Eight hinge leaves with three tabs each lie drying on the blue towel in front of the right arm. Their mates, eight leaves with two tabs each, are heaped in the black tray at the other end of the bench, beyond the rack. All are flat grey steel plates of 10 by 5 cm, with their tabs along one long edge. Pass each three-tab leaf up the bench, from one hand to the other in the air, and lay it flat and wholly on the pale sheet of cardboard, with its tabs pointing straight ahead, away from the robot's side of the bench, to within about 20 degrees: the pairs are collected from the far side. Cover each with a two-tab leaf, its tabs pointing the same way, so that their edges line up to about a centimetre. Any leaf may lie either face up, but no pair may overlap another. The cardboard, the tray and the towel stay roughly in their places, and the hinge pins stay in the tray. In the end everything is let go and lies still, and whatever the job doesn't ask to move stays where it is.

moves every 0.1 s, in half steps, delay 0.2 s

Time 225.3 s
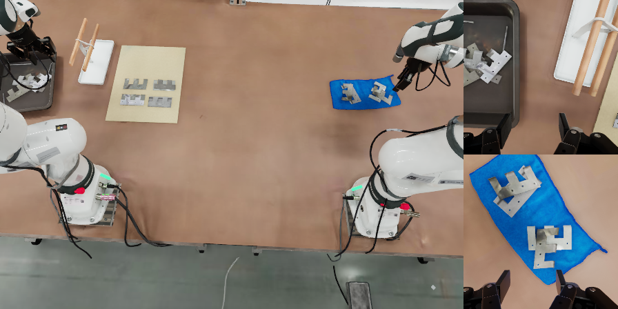C568 R673739419499600500550500586062e643598331 L326723427500600501599500513063e368597332

R508512500 L416530506498538500500
R506512500 L412534504498538500500
R506512500 L410536504498540500500
R506512500 L416534506500536500500
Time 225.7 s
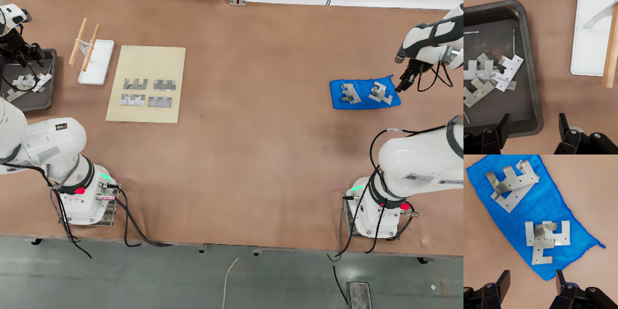C568 R674739419499600500550500586062e643598331 L315727427500600500600500497063e365598337

R506512500 L414536506500538498500
R504512500 L414540506500540498500
R504510502 L430534507502532496500
R502508502 L432534509502530496500
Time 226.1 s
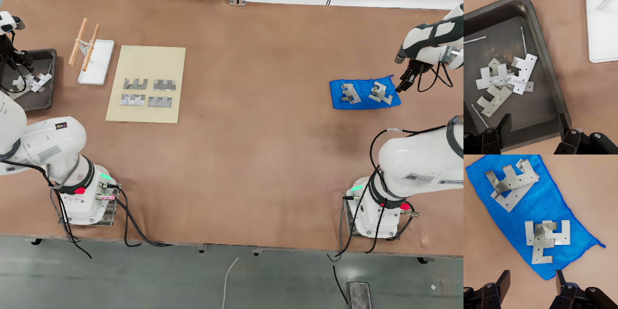C568 R674740419500600500550500586062e643598331 L303732425498600499598502478063e361600343

R500504502 L438532511504528494500
L448528512504524494500
L452526512504522494500
L458524512504518494500
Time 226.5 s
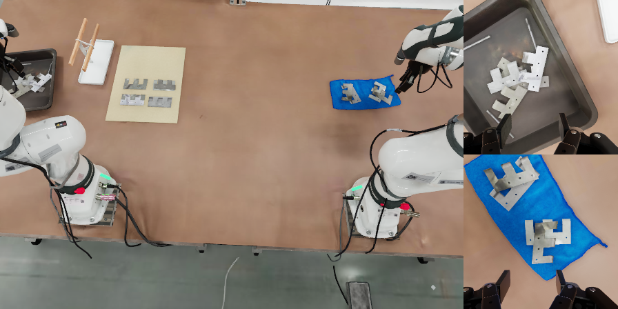C568 R674741418500600500550500586062e643598332 L293736424498600498593501463063e357602349

L463520514504516494500
L467518514506514494500
L473514513506512494500
L476514511506510494500
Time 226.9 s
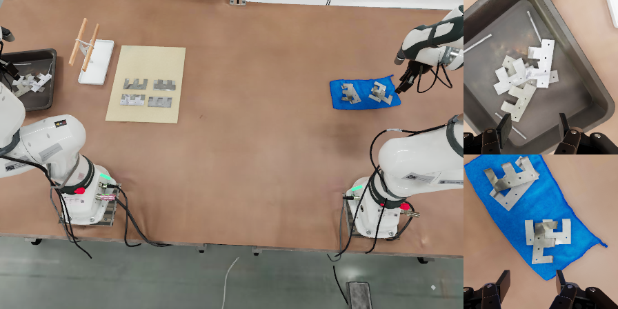C568 R674741418500600500550500586062e643598332 L287739424498600498589501455063e354604352

L478512511506510494500
L478512511506510496500
L479512513506510496500
L485510513506506494500
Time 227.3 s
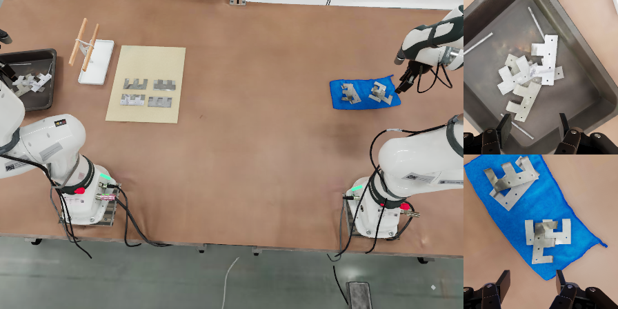C568 R674741418500600500550500586062e643598332 L285740424498600498588501452063e353605354

L491508512504504494500
L495506512506502494500
L497506512506502494500
L499504512506502494500
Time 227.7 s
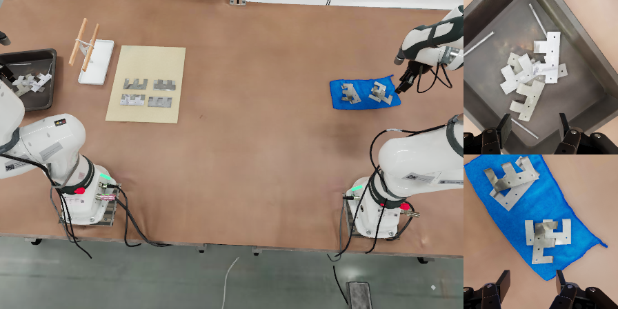C568 R674741418500600500550500587062e644598332 L283741424498600498586501450063e352606355

L498504510506502494500
L498504510506502494500
L498504510506502494500
L498504510506500494500
L499504512506500494500
L499504512506500494500
L498504510506500494500
L498504510506500494500
L498504510504500494500
L498504510504502494500
L499504512504502494500
L498504510504502494500
L498504510504502494500
L498504510504502494500
L498504510504502494500
L498504510504502494500
L500504508504500494500
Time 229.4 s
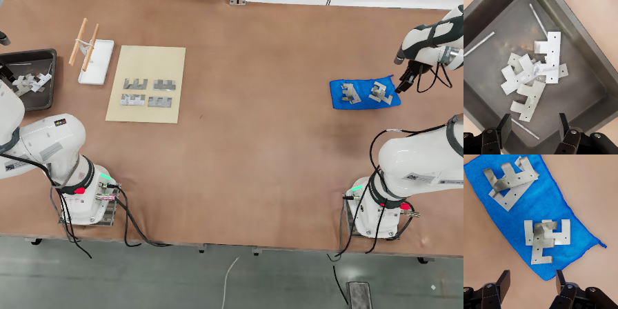C568 R674741419500600500550500587062e644598332 L283741424498600498586501449063e352606355

L500502504
hold
L504498502
L506498502
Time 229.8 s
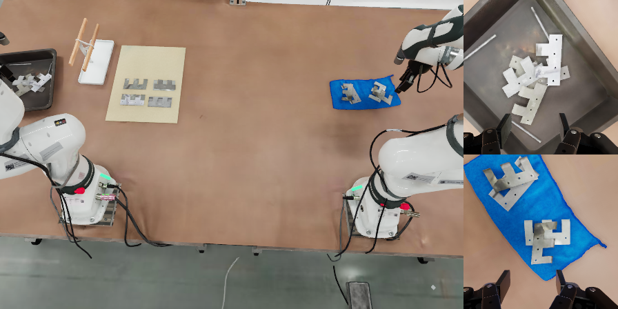C568 R674741419500600500550500587062e644598332 L282742425499600500586500449063e351606356

L506498500
L506498500
hold
hold
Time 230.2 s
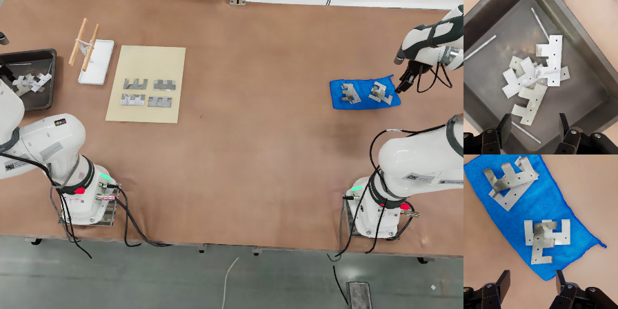C568 R674741419500600500550500587062e644598332 L283742426500600500586500449063e351606356

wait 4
R496512510 L515506513
R493526520504500502500 L529512529500500502500
R487546529506500504500 L546522548
R486562535508500506500 L557532562502500504500
R487558533506500506500 L546530554
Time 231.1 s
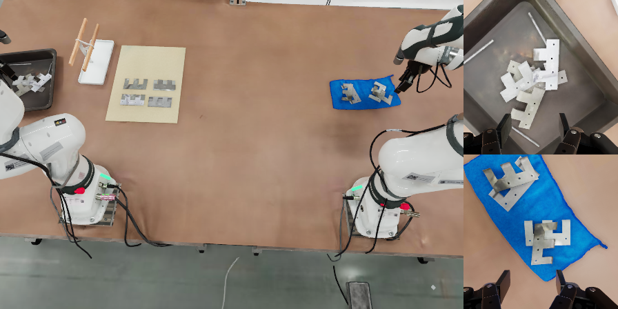C568 R674743420499600501550500587062e644599336 L287742429501600500585499448063e351607357

R489562529506502506500 L545540558502498506500
R489562529508502508500 L543546558502496506500
R491552524508502506500 L534542551502496506500
R493554520508502504500 L528556547502496506500
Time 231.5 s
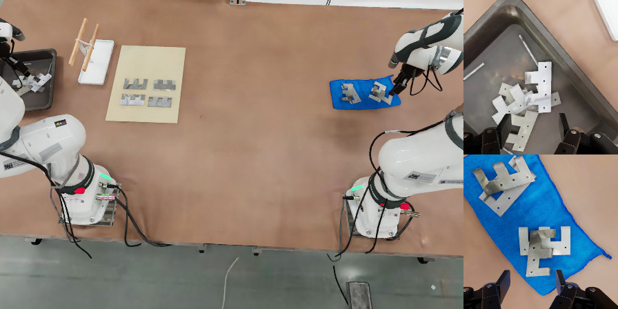C568 R672752423496600502549500587062e645602343 L296747437501600500585500447063e352609361

R497552516506502504500 L520564539502496506500
R499542514506502502500 L511556530502496504500
R501536512 L505556522
R503532512504504502500 L499550518
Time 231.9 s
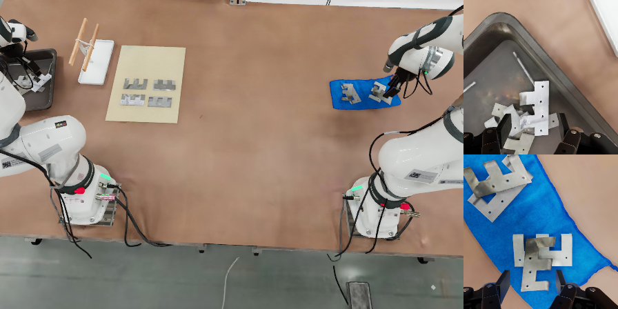C568 R671759424496600503548499587062e646605349 L300755441500600500585500447063e351612366

R500528510504504502500 L497546514502496506500
R500520510504504502500 L497534512502496506500
R502518510506504502500 L497530512
R500516508506504502500 L497526512
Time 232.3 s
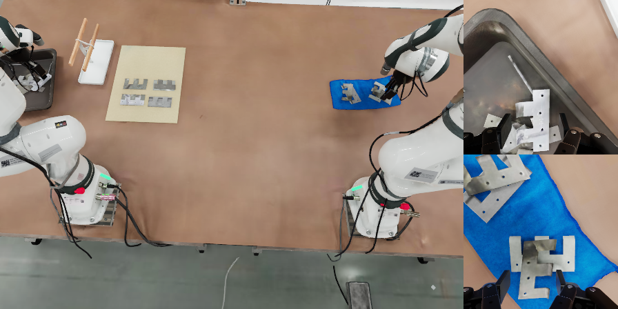C568 R671762424496600503549500587062e646606352 L300761441500600500585500447063e350615370

R500516508506504502500 L497524512
R502514506 L498522510
R502516508 L498522510
R502516508 L498522510
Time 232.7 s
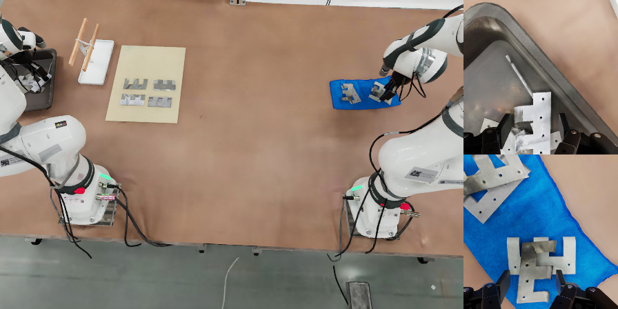C568 R671764424495600503549499587062e646607353 L299763442500600500585500447063e349616371

R500516508 L496520510
R500514508 L496518508
R500512506 L496514508
R502508506 L496510508
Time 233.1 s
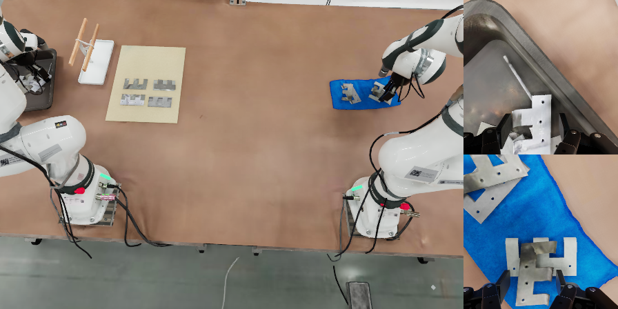C568 R671765424495600503549499587062e647608354 L300766442500600500585500447063e349617373

R502506506 L496508508
R502504506 L496506508
R502504508 L498506506
R502504506 L500504504
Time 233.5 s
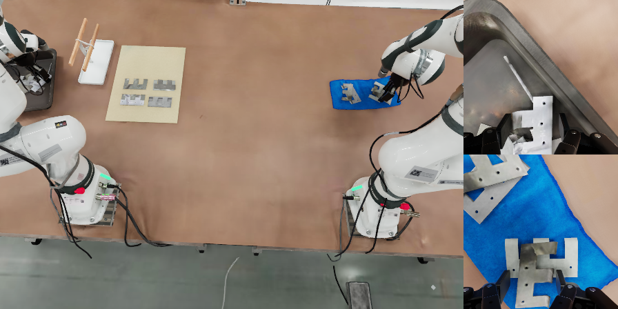C568 R671766424495600503549499587062e647608355 L299766442499600501585501448063e349618373

R502504504
R502504504
R500504504
R500504504
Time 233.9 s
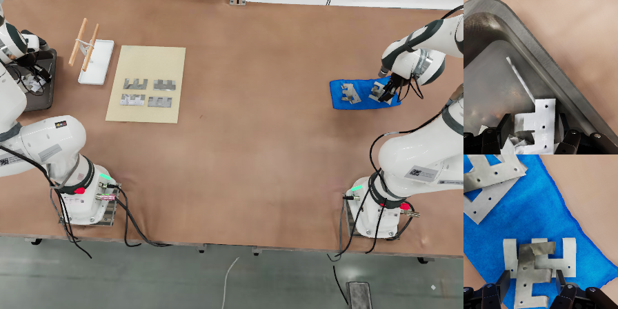C568 R671766425495600504549499587062e647608355 L299767443498600502586502449063e349618374

R500504504
R500504504
R500504502
hold
hold
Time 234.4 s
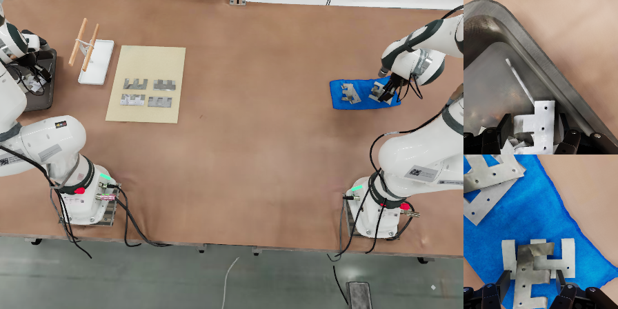C568 R671766425495600505550498587062e647608355 L300767443498600502586502448063e349618374

hold
hold
hold
hold
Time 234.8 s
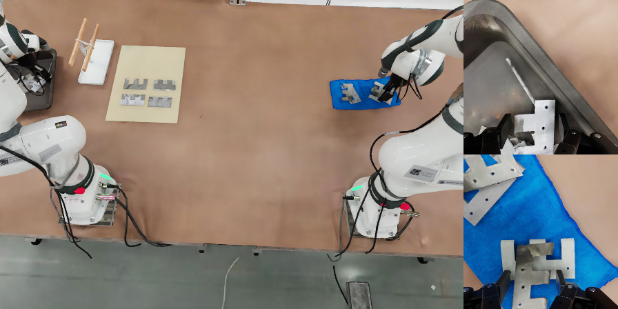C568 R671766426495600506550498586062e648609356 L299767443498600501586502449063e349618374

hold
R500498498500500500469 L500498498500502500469
R500498498500500500469 L500498498500502500469
R500498498500500500470 L500498498500502500470
R500502494498500500481 L500498498500502500481
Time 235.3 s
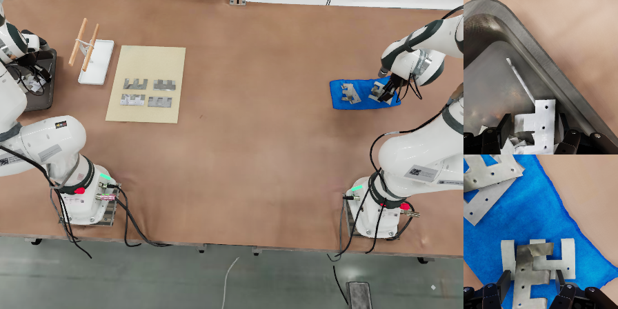C568 R671766426495600506550497586051e648609355 L299767443498600501586502449051e349618374

R500502494498500500481 L500498498500502500481
R500502494498500500481 L500498498500502500481
R500502494
R500502494
R500502494
R500500494
R500490494 L500488498
R500478496 L500476498
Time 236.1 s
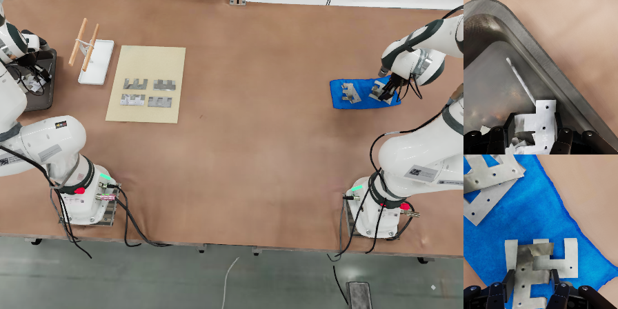C568 R671766426495600506550497586051e648608355 L299767443498600501585502448051e349618374

R500460496 L502458498
R498442496 L502442496
R494420496 L508426492
R488402499 L513418487
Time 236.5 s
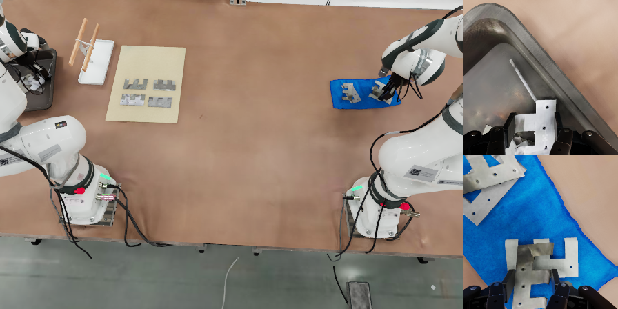C568 R671765425494600505550498586051e647607354 L299764444498600503585503448051e350617372

R480398497 L523416485
R474400493 L529420483
R477426489 L529446481
R485452485 L523468479496496498490
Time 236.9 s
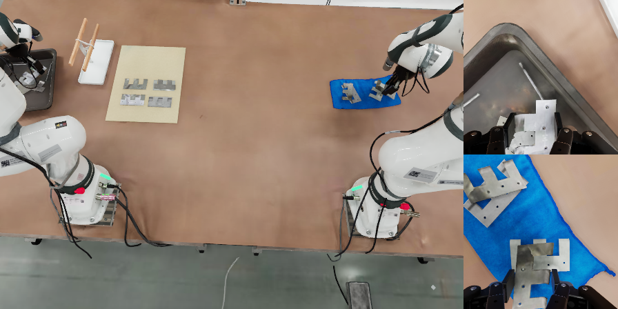C568 R670754427494600506549498587051e646604347 L299753445498600503584503446051e352613367

R493472482 L517488479496496498490
R497484482 L511496479494496500490
R499486484 L509498482496496500490
R497484488 L509496484496496500490
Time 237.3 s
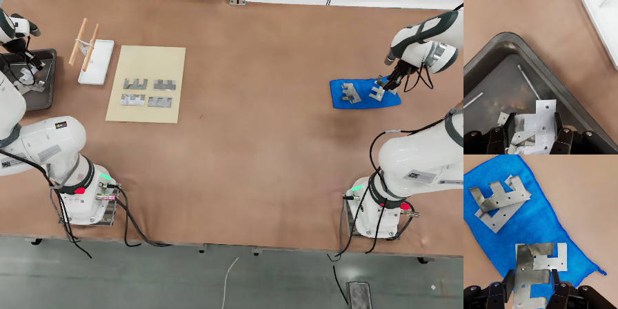C568 R668750427493600506549498587051e644602343 L301749445498600503584503446051e353610364

R498484490 L507496486496496500490
R498482490 L507496486
R498482490 L507496488
R498482490 L507496488
R498482490 L507496488
R498482490 L507496488
R496484490 L507496488
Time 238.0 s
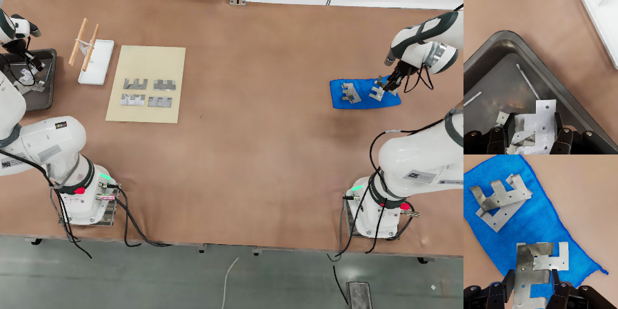C568 R668750426494600505549498587051e644602342 L301749444498600503584503447051e354610364

R496486492 L507494488
R498490494 L508494490
R500494496 L506494494
R500496496 L504494494
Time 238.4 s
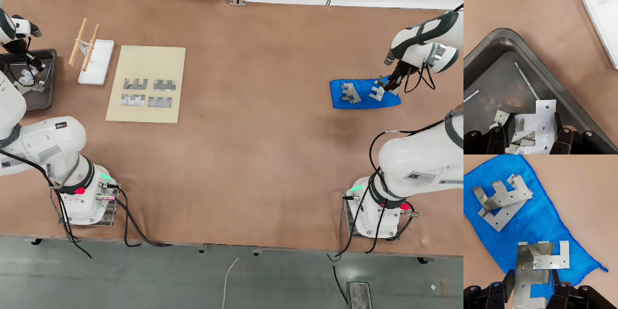C568 R668748426495600505550498587051e644601341 L302749444498600501585502448051e354610364

R500498498 L502496496
L502496496
L502496496
L502496496
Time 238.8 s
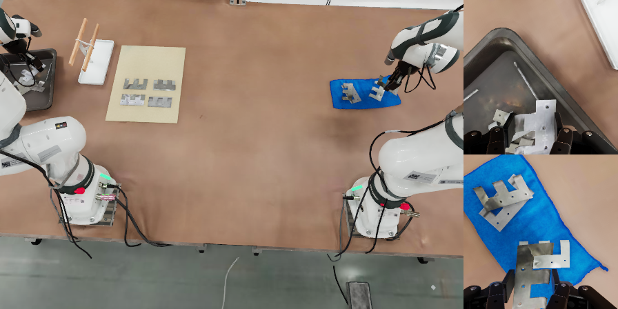C568 R668748425495600505550498586051e644601340 L302749443498600501585502448051e354610364

L502496496
L502496496
L502496498
hold
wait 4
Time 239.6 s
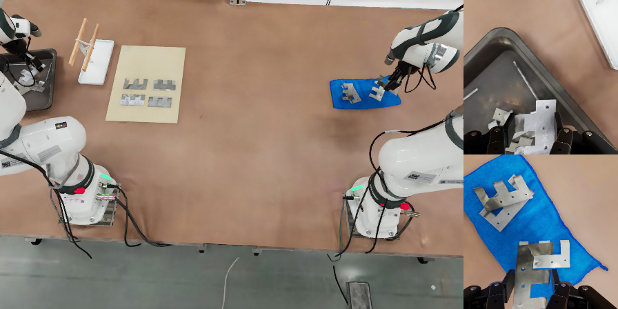C568 R668748425495600505550498586051e644601340 L302749443498600501585502448051e355609363

R486486501500500506490 L514476499500506500490
R470470501501500512490 L528452499500512500490
R448450502501498520490 L546422496500518498490
R428432509503498526490 L558400495500524498490
R415428514503496530490 L566402493502526498490
R409432520505496530490 L572412493502528498490
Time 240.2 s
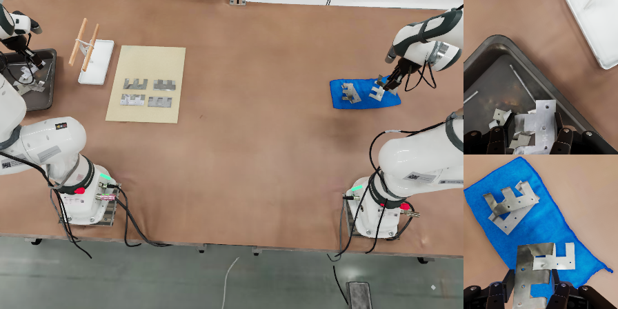C568 R663743424489599503551503586051e643599336 L307741443498600500582501443051e357606358

R419446522505496528490 L564434491502524498490
R415458524505496528490 L570450493502524498490
R411466526505496530490 L576460495502526500490
R417472528505496528490 L572468497500524500490
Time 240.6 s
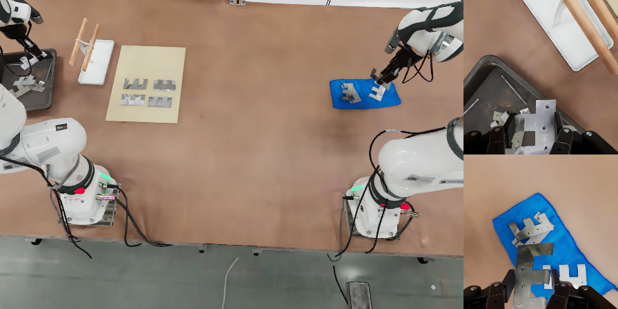C568 R651734424477597503551509586051e641597329 L317728442499600500576501434051e362601349

R413474532505496528490 L578472497500524500490
R409476534505496528490 L582474496502524498490
R415478534505496526490 L576478497502522498490
R409480534507496528490 L580482496502524498490
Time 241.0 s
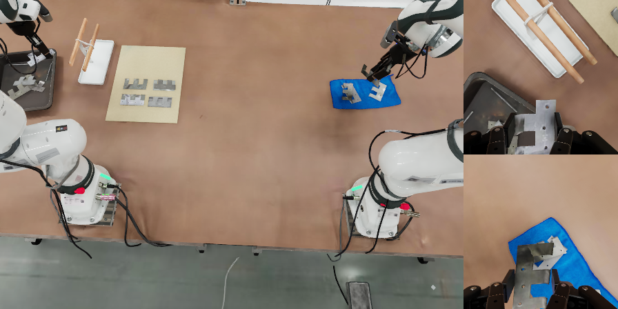C568 R638730424465594503549516586051e640597328 L329724441499600500568500427051e366599343

R406480536507496530490 L586484496502524498490
R414484536507496528490 L578486499502524498490
R412486538505498528490 L584488498502524498490
R408488540505498530490 L586490498502524498490
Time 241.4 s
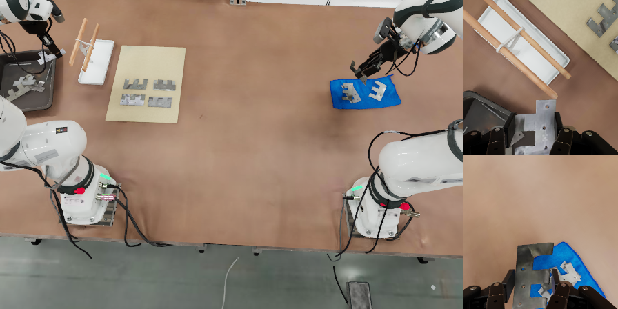C568 R625728426454589503546521586051e639597328 L341722440500600500561500421051e369598338

R414492540505498528490 L580492500502522498490
R412498542505498528490 L584494500502524498490
R408500546505498528490 L588496500502524498490
R414504546505498526490 L582496500502522498490
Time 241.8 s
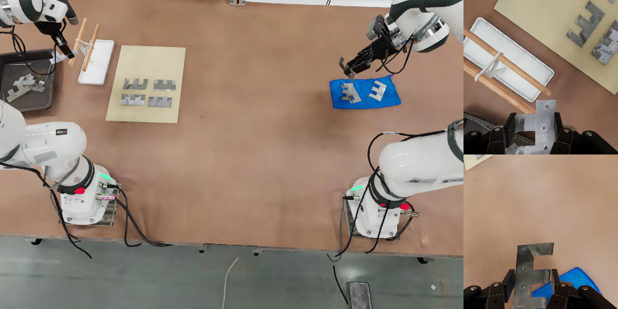C568 R611724427443582503543527586051e638597329 L355722439499600499552500414051e371597335

R410504548505498528490 L586498500504522496490
R406504548505498530490 L590500502504522496490
R414504548505498528490 L584500502504520496490
R412504548505498528490 L590506504504522496490
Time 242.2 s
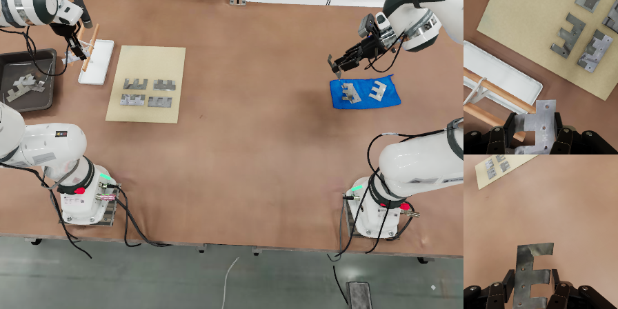C568 R600723428434575503539531586051e637598331 L365722438499600498544499410051e373597334

R406504550505500530490 L594510506504522494490
R412504550505500528490 L586512508506520494490
R410504548505500528490 L589520510506520494490
R406504550505500530490 L591530512506520492490
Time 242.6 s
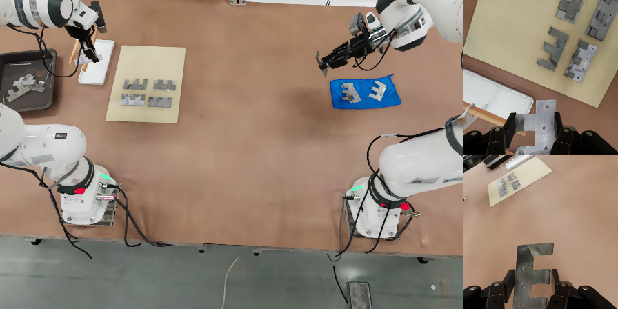C568 R587721429426567502535536587051e636599336 L378723436498600498534499406051e374597333

R412504550507502528490 L585532512504518492490
R410504550507502528490 L583548514504518492490
R406504550505502530490 L583564518502520490490
R412504548505502528490 L575570521502518490490
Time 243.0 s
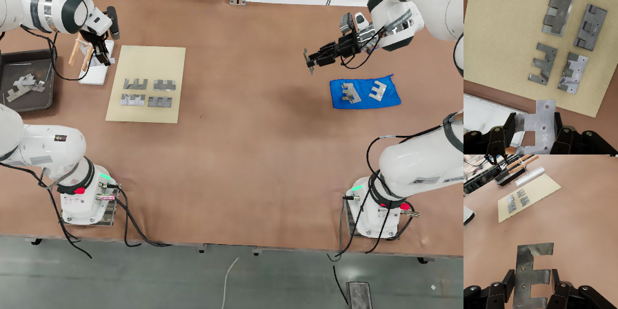C568 R575720431419558501530540587051e634601340 L388726434498600499524500403051e376597334

R408506550505502528490 L569582521502520490490
R404506552505504530490 L563590521500520490490
R412506550505504528490 L555586522500520492490
R408508550505504528490 L551588522500520492490
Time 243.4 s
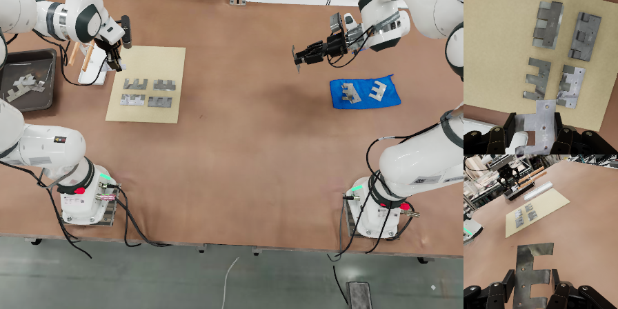C568 R562717433412548500524544587051e632603345 L396735434499600500516500401051e377598340

R406506552505504530490 L547588522502520492490
R412506552507504528490 L541580522502518494490
R408508552507504530490 L535578522502518494490
R404508552505506530490 L531576523502516496490
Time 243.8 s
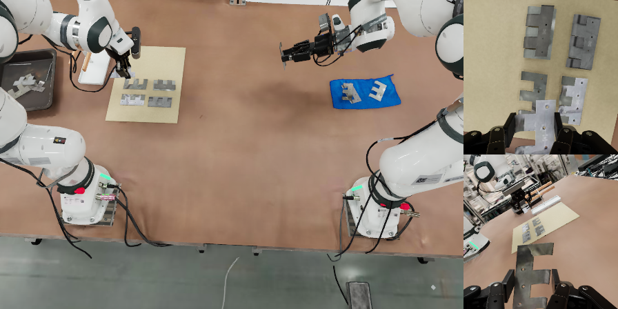C568 R549716434407537500518546587051e630606351 L402746434501600499508499400051e378601349

R412508552505506528490 L527568523502516496490
R408510552505506530490 L523568525502512496490
R404508552505508530490 L521566525502508496490
R420510552505508526490 L519556527502506496490
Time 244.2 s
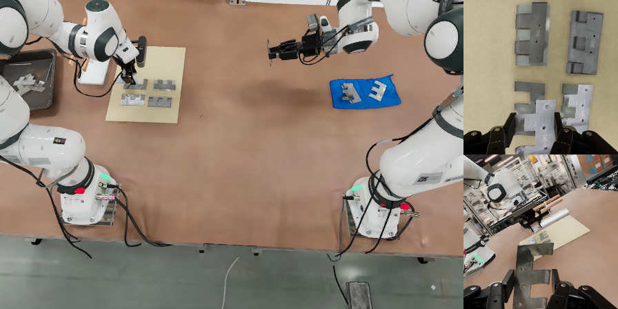C568 R537714436404526499512548587051e628610357 L404755433501600499502499400051e379603356

R420512550503508526490 L515552529
R426510551503508526490 L515546531
R436510551505510524490 L513538531
R442512549505510522490 L513534531
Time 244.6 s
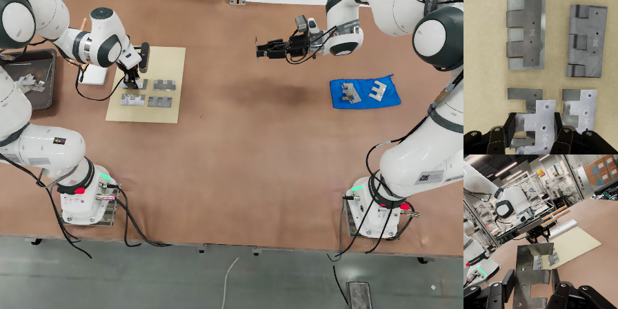C568 R524713437401515498505549587051e625615364 L404761432501600499499499400051e380606361

R448512546505510520490 L513530531
R454512546505510518490 L513528529
R460512546505510516490 L513526529
R472514543505510512490 L511524530
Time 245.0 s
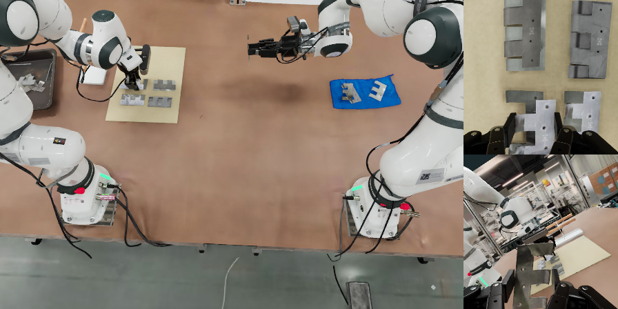C568 R517712438400508497502549587051e624618367 L404763433501600499499499400051e380607363

R474514543503512512490 L511524530
R476514541503512512490 L511522530
R474514541503512512490 L513522529
R472516539505512512490 L513522529
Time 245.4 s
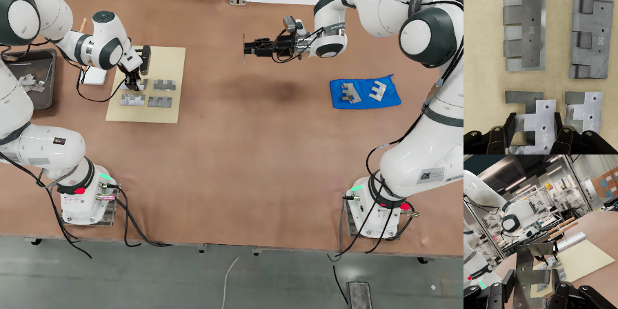C568 R515712439400506497501550587051e623620369 L404763433501600499499499400051e380607364

R472516539505512512490 L513524529
R476516539505510512490 L513522529
R484518539502510510490 L513522527
R488518541502512510490 L513520527
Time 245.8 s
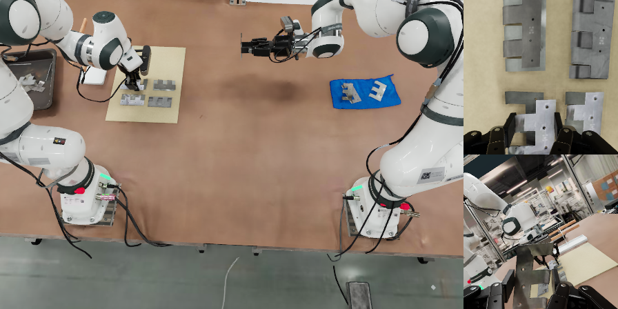C568 R512711439400504497499549587051e622621370 L404764433501600499499499400051e380607364

R492518540502512508490 L511520528
R492516538502512508490 L511520530
R492516538504512508490 L511520530
R492516538504512508490 L511520528
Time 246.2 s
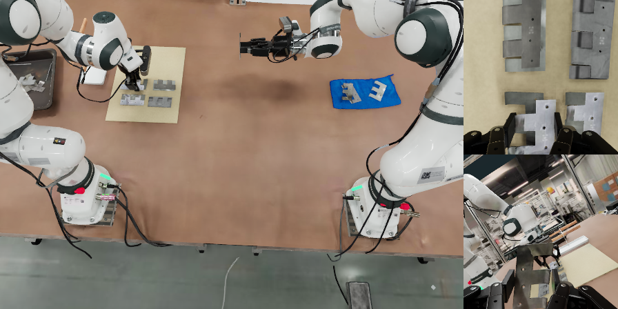C568 R512711440400503497499549587051e622622371 L404764433501600499499499400051e380608365

R492516536504512508490 L513520527
R492516536502512508490 L513520527
R492516536502512508490 L513520527
R492516536502512508490 L513520527
R492518536502512508490 L513520527
R492518536502512508490 L511520524
R493518532502510506490 L507516518
R495516528502508504490 L504510510
R497512526502508504490 L500502504
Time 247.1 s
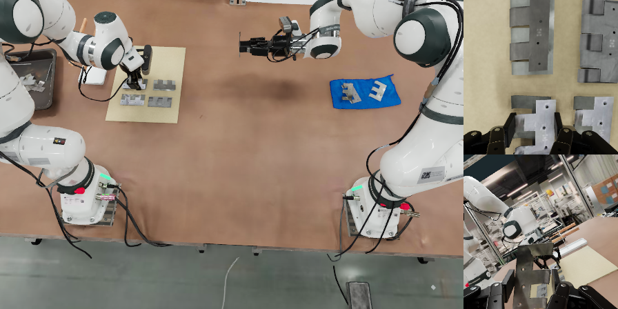C568 R511712441400502499500549587051e622622371 L406766436502600500499500400051e380609367

R497512524502508504490
R497512524502508504490
R497512524502508504490
R497512524502508504490
R497512524502508504490
R497514524502508504490
R497514520502506504490
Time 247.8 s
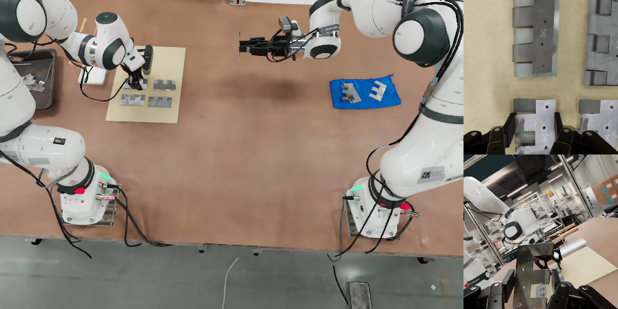C568 R511712442400501499500549587051e622623372 L406767436502600499499500400051e380610369

R499512516
R501508512
R501504512
R502502510
